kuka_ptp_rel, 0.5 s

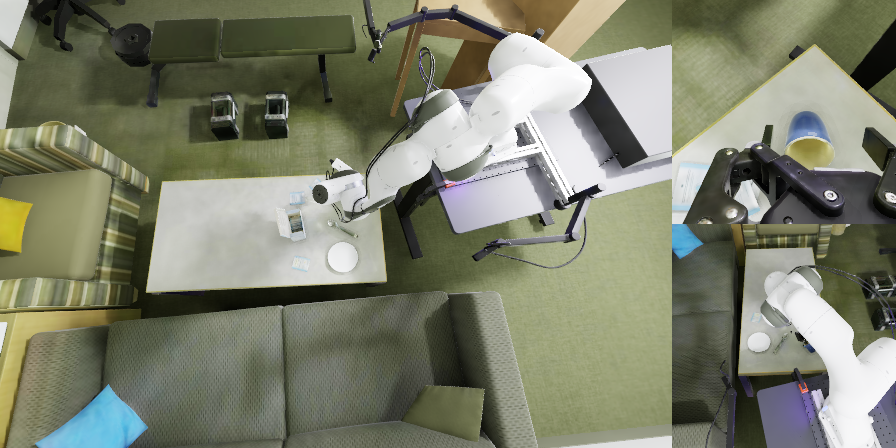R joints 30 74 -27 -94 17 131 -37, 457 -47 117, -47 -35 -81, -59 81 0, 87. Camera 652 426 1251, -7 -27 -96, -97 24 0

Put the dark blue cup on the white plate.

PTP_REL {A1 -2.33, A2 4.74, A3 1.31, A4 5.79, A5 0.29, A6 -0.80, A7 1.92}
GRIP(87.2)
